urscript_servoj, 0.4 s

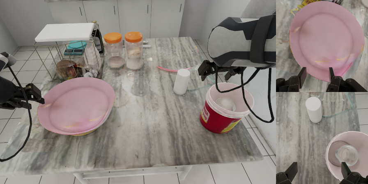R joints -2 -27 -3 -147 -1 137 -6, 469 -284 308, 30 -2 -95, 3 -100 3, 88. L joints 6 -46 25 -163 -3 135 10, 358 385 282, 39 -18 -90, 25 -92 30, 50. Camera -4 0 717, 70 2 -72, 2 -100 -1
servoj([-0.0356, -0.4711, -0.0504, -2.5725, -0.0205, 2.3934, -0.1042]) # right
rq_move(1) # right
servoj([0.1079, -0.7990, 0.4442, -2.8372, -0.0463, 2.3575, 0.1818]) # left
rq_move(111) # left

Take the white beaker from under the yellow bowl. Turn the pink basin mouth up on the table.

servoj([-0.0192, -0.1882, -0.0316, -2.3456, 0.0054, 2.3757, -0.0676]) # right
servoj([0.0351, -0.5850, 0.6232, -2.7483, -0.1710, 2.3957, 0.2814]) # left
rq_move(110) # left
